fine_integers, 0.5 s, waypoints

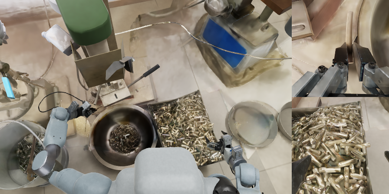R 303 -335 380, 79 21 -58, 25 -97 -1, 101. L 556 386 163, 40 -51 -76, -76 -65 4, 10. Camera 0 46 1542, 42 -1 -91, -3 -100 0
30292,-33539,37980,-26642,-3335,-13755,10140,55593,38555,16309,24407,-11107,8747,1011

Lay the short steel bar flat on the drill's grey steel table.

30292,-33539,37979,-26642,-3335,-13755,10140,55350,37235,16487,24208,-11247,8771,0
